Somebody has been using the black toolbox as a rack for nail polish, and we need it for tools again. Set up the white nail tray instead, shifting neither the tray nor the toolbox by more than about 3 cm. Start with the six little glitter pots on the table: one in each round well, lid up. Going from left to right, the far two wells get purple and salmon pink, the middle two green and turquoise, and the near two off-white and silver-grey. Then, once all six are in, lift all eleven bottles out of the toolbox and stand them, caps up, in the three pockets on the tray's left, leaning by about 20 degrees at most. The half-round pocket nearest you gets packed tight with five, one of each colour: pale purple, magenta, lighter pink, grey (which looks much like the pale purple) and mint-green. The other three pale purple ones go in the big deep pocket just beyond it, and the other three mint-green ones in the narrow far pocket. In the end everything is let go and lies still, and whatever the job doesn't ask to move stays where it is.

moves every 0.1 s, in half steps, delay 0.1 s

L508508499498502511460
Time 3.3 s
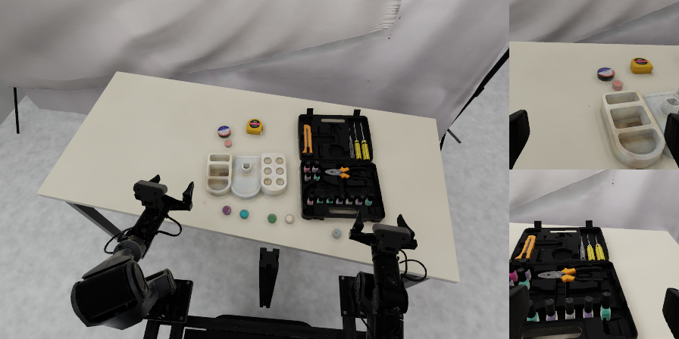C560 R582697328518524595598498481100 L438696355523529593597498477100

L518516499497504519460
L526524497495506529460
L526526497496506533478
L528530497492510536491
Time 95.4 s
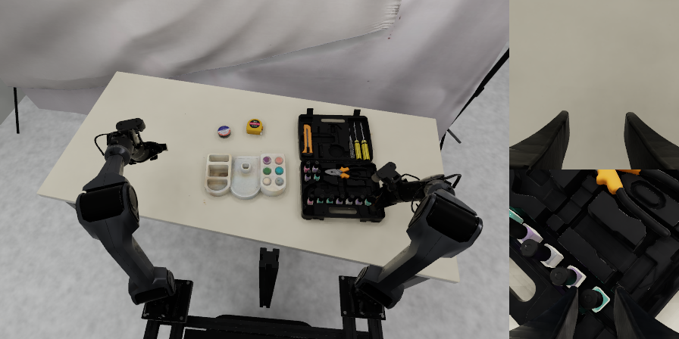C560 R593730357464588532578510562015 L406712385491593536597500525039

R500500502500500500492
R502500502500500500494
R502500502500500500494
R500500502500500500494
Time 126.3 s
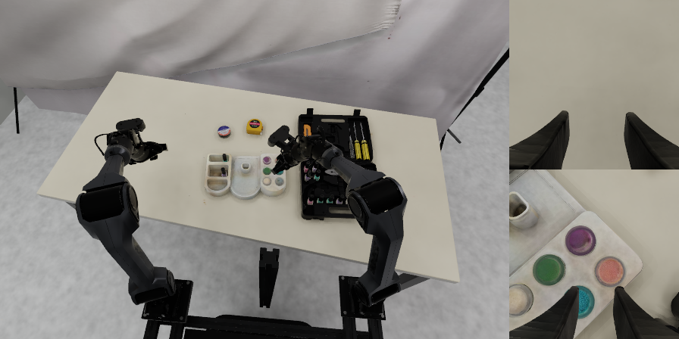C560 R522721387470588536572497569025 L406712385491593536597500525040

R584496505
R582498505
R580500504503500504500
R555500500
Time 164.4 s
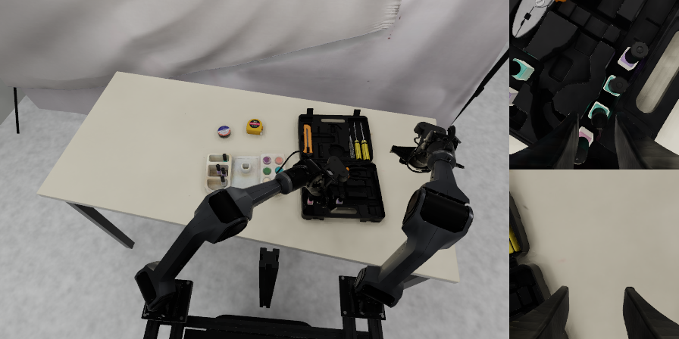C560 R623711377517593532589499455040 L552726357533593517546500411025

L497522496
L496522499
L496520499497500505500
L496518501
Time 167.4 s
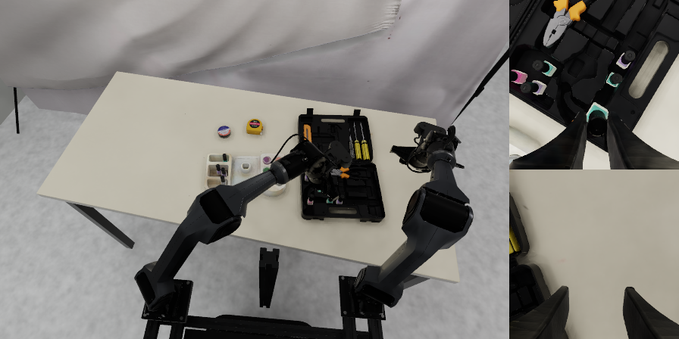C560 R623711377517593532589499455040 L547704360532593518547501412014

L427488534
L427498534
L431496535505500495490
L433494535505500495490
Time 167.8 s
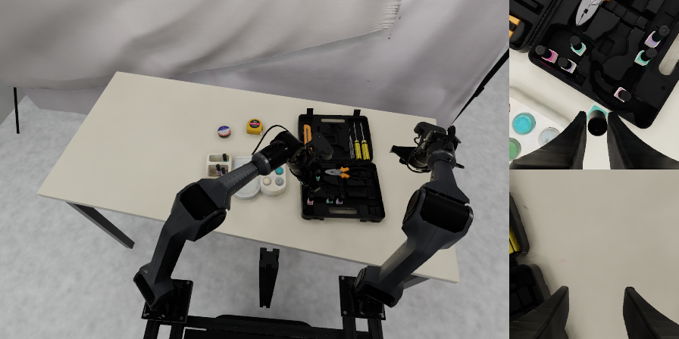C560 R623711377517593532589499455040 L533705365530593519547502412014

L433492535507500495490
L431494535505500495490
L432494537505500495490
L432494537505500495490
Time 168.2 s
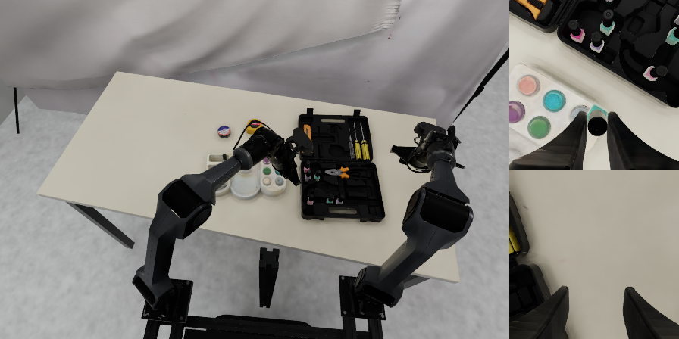C560 R623711377517593532589499455040 L520706371530593520547503412014

L431494535507500495490
L431496535507500495490
L432496537507500495490
L432496537505500495490
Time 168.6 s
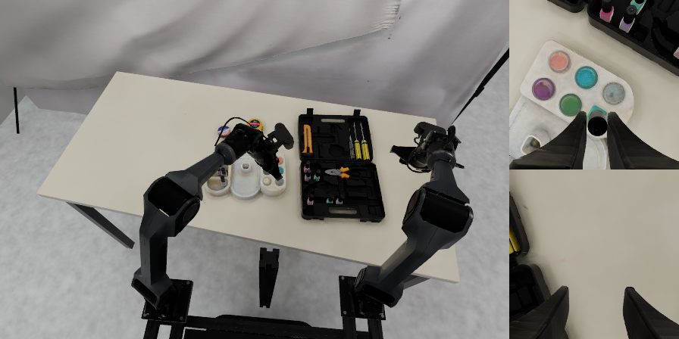C560 R623711377517593532589499455040 L508707376531593521547505412014

L430496537506500497490
L429496535506500497490
L429496535508500497490
L431496535507500495490
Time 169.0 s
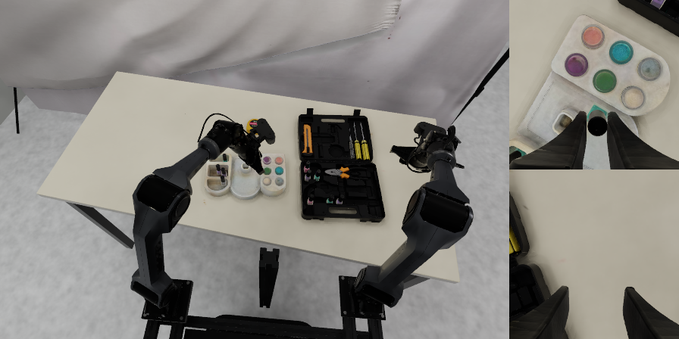C560 R623711377517593532589499455040 L495709382531593522547505412014

L432496537507500495490
L430496537506500497490
L430496537506500497490
L429500535
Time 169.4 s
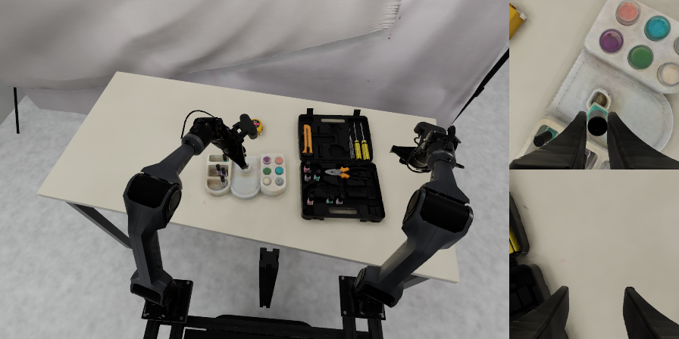C560 R623711377517593532589499455040 L483709388531592525548507412014

L431504533
L455504522
L463500521
L465498521504500497490
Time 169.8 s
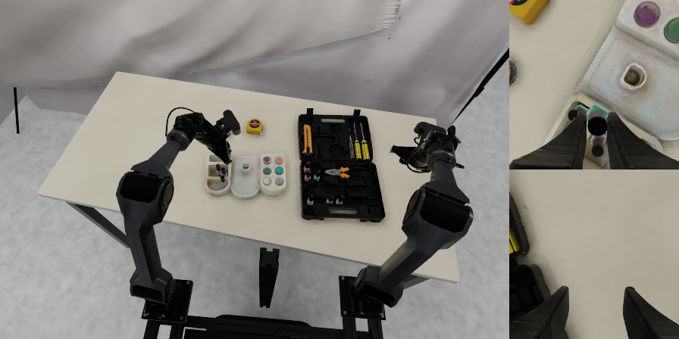C560 R623711377517593532589499455040 L472710392532591525548508413014

L467500520
L473500517
L481502516
L486504513
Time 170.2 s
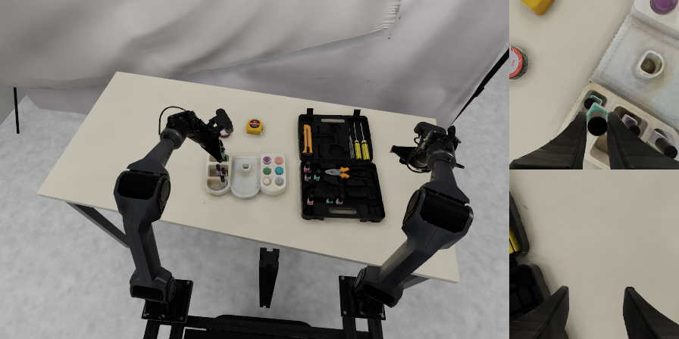C560 R623711377517593532589499455040 L467711395532591526548508413014

L488504512
L490504512
L490504512
L490504512
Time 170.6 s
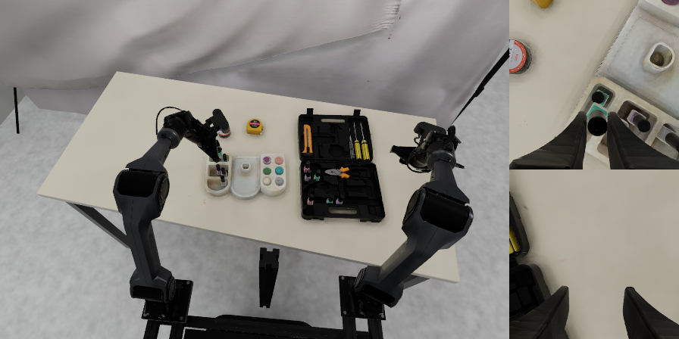C560 R623711377517593532589499455040 L464713396532591525548508412014

L490504512
L494498511
L499494508
L503492508
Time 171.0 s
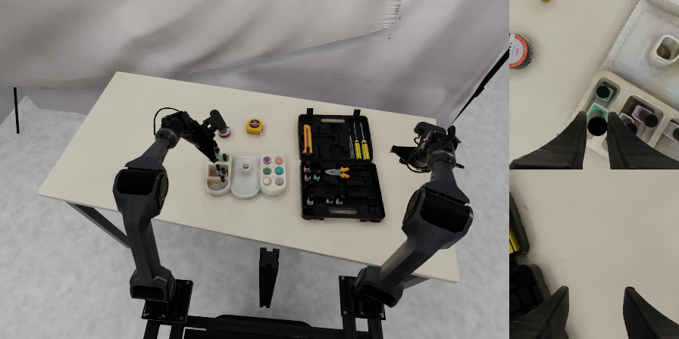C560 R623711377517593532589499455040 L462715396532591525547507412014

L505492507
L505492507
L503492508
L503494506
L503496504
hold
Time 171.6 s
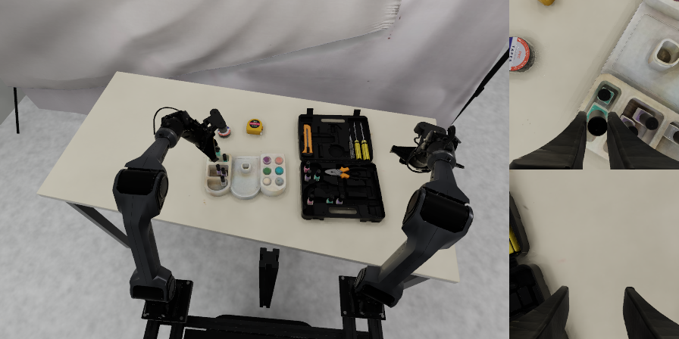C560 R623711377517593532589499455040 L463714397533591526548508412014

hold
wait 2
L498506502
L496514503498500500490
L499534504494500501490
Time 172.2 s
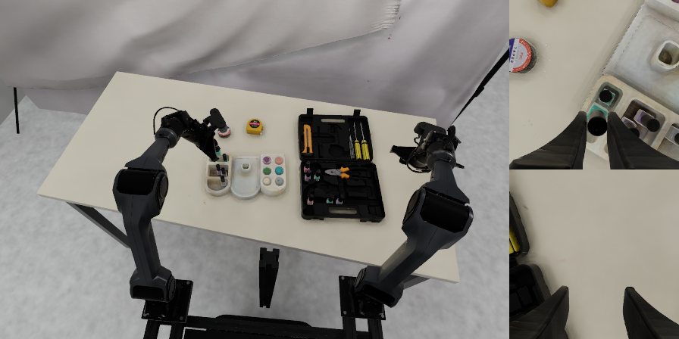C560 R623711377517593532589499455040 L463714397533591526548508413014

L501550504490500502490
L502544502490500502490
L502540502492500501490
L500534502492500501490
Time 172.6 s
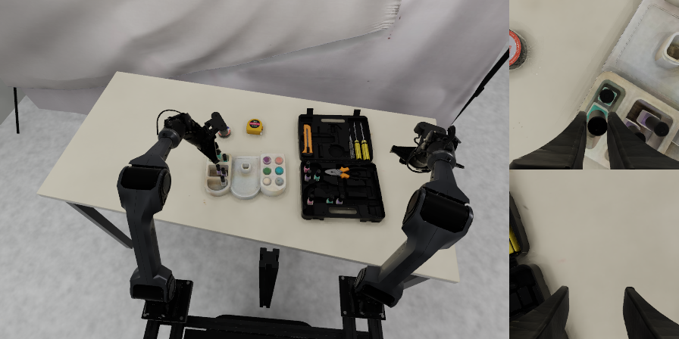C560 R623711377517593532589499455040 L463721398533592522548504412014

L498532502494500501490
L500522500
L500520498496500501490
L502518500496500501490
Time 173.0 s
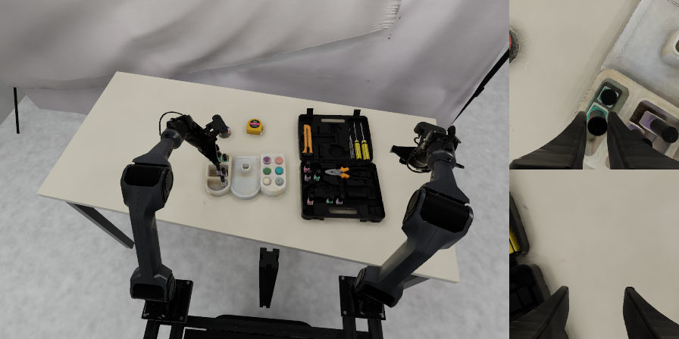C560 R623711377517593532589499455040 L463725398532592520548502412014

L502520500
L502522500494502501490
L502522500
L502518498
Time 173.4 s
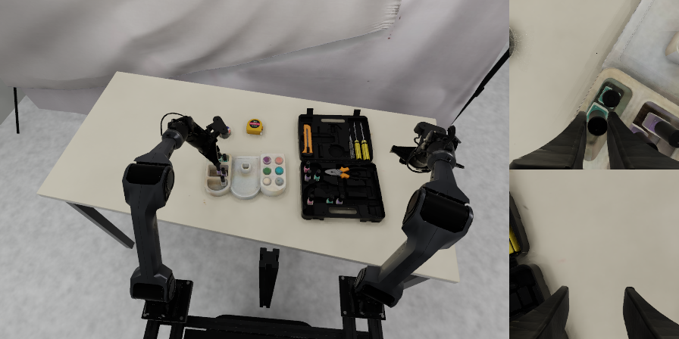C560 R623711377517593532589499455040 L463728399532593519548501412014

L501512494
L501506494
L501504496
L501504496
L501504496
L501504496
L501504496
L499502496
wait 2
L500502498498500500514
hold
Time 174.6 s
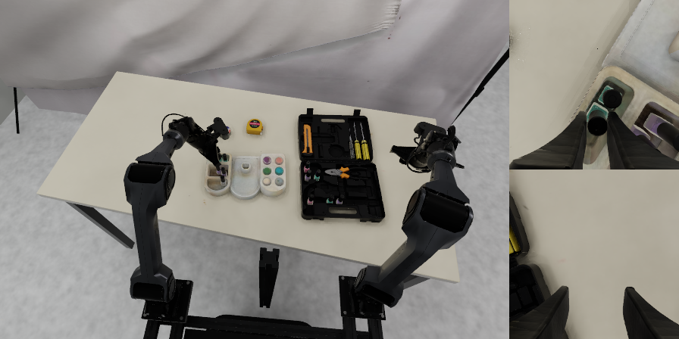C560 R623711377517593532589499455040 L463729399532593518548500412016

L500498500
L500494500500500500491
L500486500502500500491
L500478502504500499495
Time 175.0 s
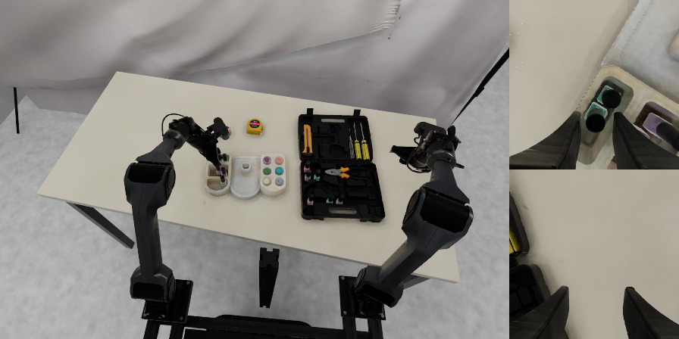C560 R623711377517593532589499455040 L463729398532593518548500412018

L511464496
L523452492
L545454480504500499508
L566462472502500500508
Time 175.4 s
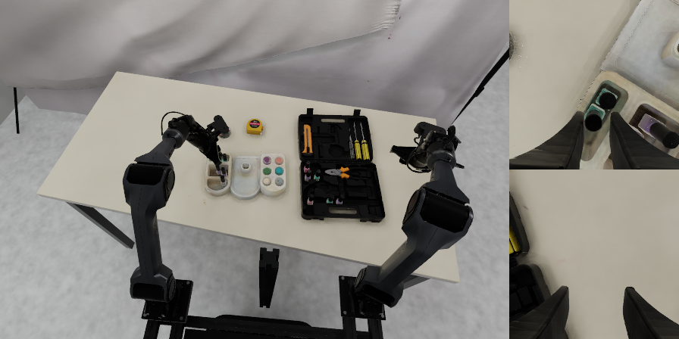C560 R623711377517593532589499455040 L465724398533593519548501412021

L577474466
L581482463500500498500
L579486465
L577488468
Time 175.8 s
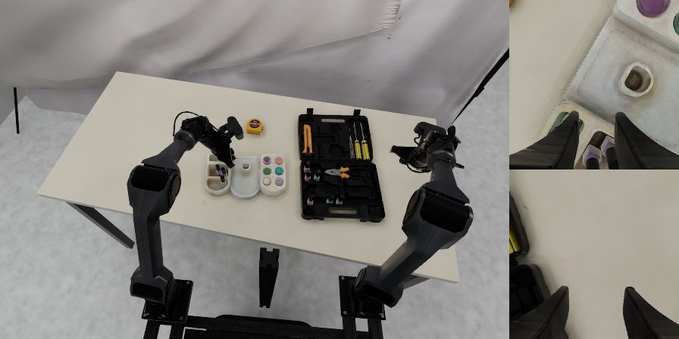C560 R623711377517593532589499455040 L479721392534593517546500411025

L577488468504498497500
L577488468
L577490468
L578490470504498497500
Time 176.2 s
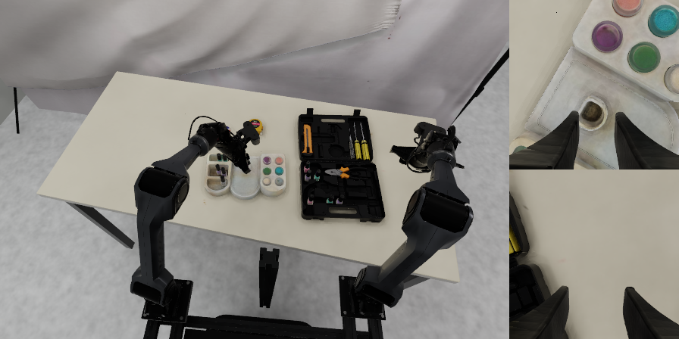C560 R623711377517593532589499455040 L492721386534592517546500411025

L578490470
L579488467504500497500
L580488469
L580486471503500495500
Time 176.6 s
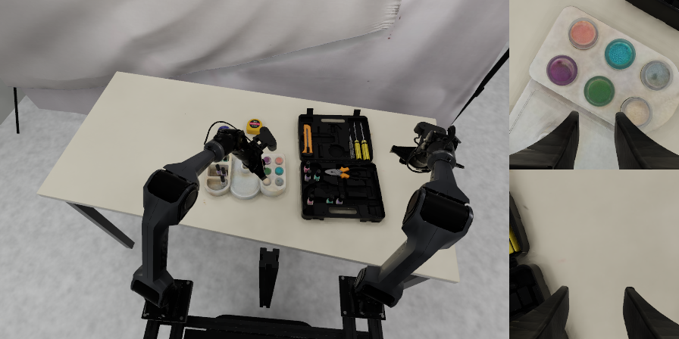C560 R623711377517593532589499455040 L504720380535592517545499411025

L581486475505498495500
L583488475505498495500
L582492473
L582492473504500497500
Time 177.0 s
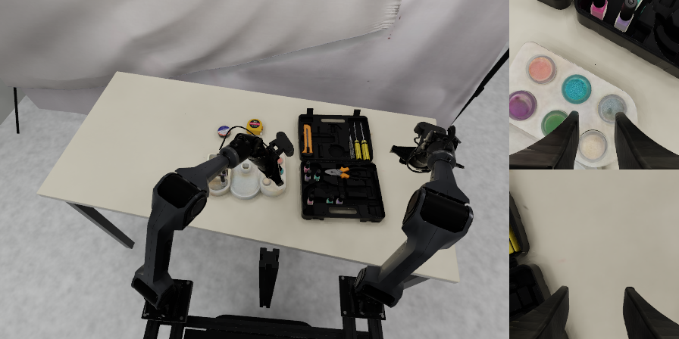C560 R623711377517593532589499455040 L517719374536592517544500410025

L582492473
L582492473503500495500
L580492471
L580494469
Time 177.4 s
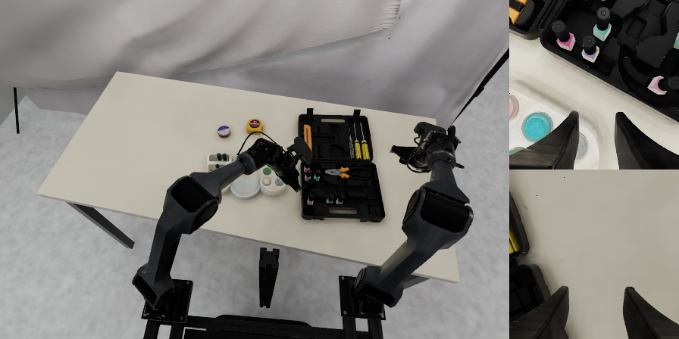C560 R623711377517593532589499455040 L531718370538591518544500410025

L579494467502500498500
L579494467
L579498467
L579500467500500498500
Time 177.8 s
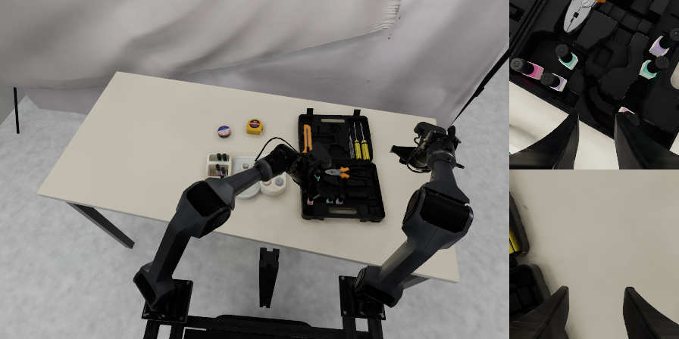C560 R623711377517593532589499455040 L544718364538590519543500410025

L553500478
L545504480
L542506484
L544508484
